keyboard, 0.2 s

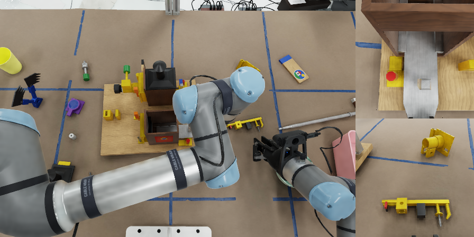R 281 741 195, -18 74 64, 97 4 22, 25. L 100 735 235, -17 98 -1, -7 0 100, 23. Camera 796, 1 94 35, 100 -1 0

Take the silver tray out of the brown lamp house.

L> d8 w1 x23
